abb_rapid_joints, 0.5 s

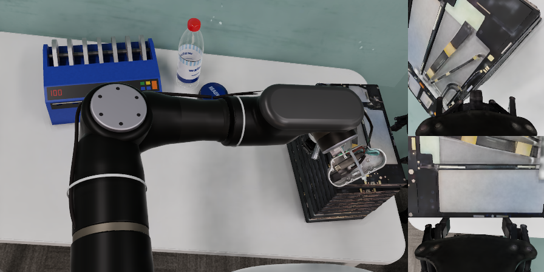R joints 131 69 -132 -95 24 18 75, 416 -349 222, 9 18 -98, 100 1 9, 70. L joints -92 4 96 -89 9 20 -53, 435 -176 218, 39 -39 -83, -48 69 -55, 0. Camera -4 206 932, 52 -15 -84, -7 -99 13
T_ROB_R: MoveAbsJ [130.7,69.5,-132.1,-95.0,24.0,17.6,74.5], vmax, fine, tool0;
T_ROB_R: g_MoveTo 69.6;
T_ROB_L: MoveAbsJ [-92.4,4.4,96.4,-88.7,8.7,20.5,-53.4], vmax, fine, tool0;
T_ROB_L: g_MoveTo 0.0;

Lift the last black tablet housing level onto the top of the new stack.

T_ROB_R: MoveAbsJ [128.7,69.5,-132.3,-95.5,24.6,15.6,72.4], vmax, fine, tool0;
T_ROB_L: MoveAbsJ [-90.7,3.3,97.1,-89.2,9.8,22.6,-51.3], vmax, fine, tool0;
